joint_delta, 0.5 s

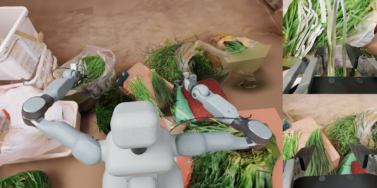R joints 42 1 -88 116 92 -21 13, 548 -333 500, 79 21 -57, 25 -97 -1, 74. L joints -49 -34 105 -77 -121 32 -14, 676 426 425, 56 1 -83, 0 -100 -2, 39. Camera -141 -15 1505, 49 -2 -87, -8 -100 -2

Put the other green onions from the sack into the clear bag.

R500500500500500500500501 L599362527749556492731494
